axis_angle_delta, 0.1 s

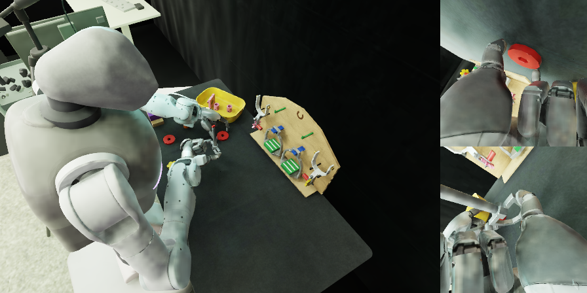R 407 38 99, 100 1 -7, 0 -100 -9, 64, tips -58 -60 202, -56 -139 201, -27 -79 96, -7 -82 91, 12 -87 82. L 504 152 13, 14 -45 -88, 95 32 -1, 67, tips -59 57 197, -59 136 198, -26 79 97, -7 82 92, 11 86 82. Camera 86 -554 926, 32 54 -78, 86 -51 0

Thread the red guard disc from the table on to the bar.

right position: 0.0 0.0 0.0; gripper: 2.1; thumb: 0.0 0.0 0.0; index: 0.0 0.1 0.0
left position: 0.1 -0.3 -0.6; rotation: 0.25 -0.90 -0.35 0.2; gripper: 6.6; thumb: 0.0 0.0 0.0; index: 0.0 -0.1 0.0; middle: 0.0 0.0 0.0; little: 0.0 0.0 0.0
